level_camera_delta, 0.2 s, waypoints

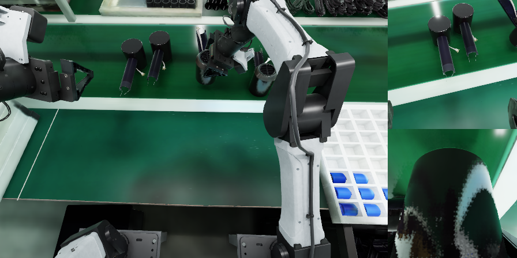R 35 456 459, -52 84 16, -6 15 -99, 73. L -260 286 277, 19 62 76, 97 0 -24, 97. Camera 571, -1 89 45, 100 1 0

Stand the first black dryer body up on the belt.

R498536500485511499459 L500500500500500500501
